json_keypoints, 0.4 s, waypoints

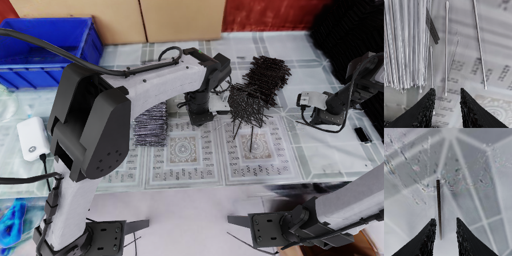R 320 -454 33, 6 -3 -100, 90 -43 6, 27. L 333 -46 33, 2 -3 -100, -97 -22 -1, 32. Camera 50 -3 549, 44 -4 -90, -5 -100 2
{"right": {"points": [313.5, -450.7, 152.8, 299.0, -443.7, 31.6, 341.3, -463.8, 34.5]}, "left": {"points": [330.6, -42.2, 153.0, 307.6, -51.3, 32.7, 358.5, -39.7, 33.4]}}

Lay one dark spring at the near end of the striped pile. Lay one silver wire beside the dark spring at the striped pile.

{"right": {"points": [310.5, -450.8, 146.4, 291.8, -442.3, 26.0, 333.3, -461.8, 26.9]}, "left": {"points": [329.7, -45.8, 149.5, 306.2, -53.1, 29.2, 356.9, -41.7, 29.8]}}
